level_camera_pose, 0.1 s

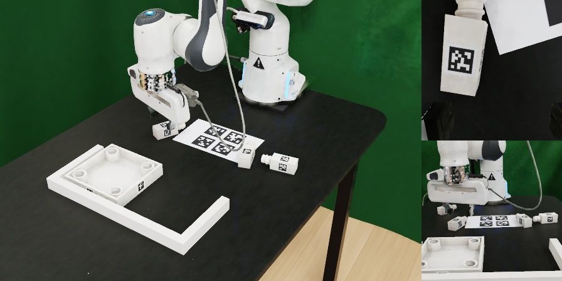R -124 698 1169, 5 100 5, 64 1 -77, 59. Camera 770, 0 55 84, 100 0 0
R469675542505600505564501423059

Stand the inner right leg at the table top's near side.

R473674554502600502553501415060
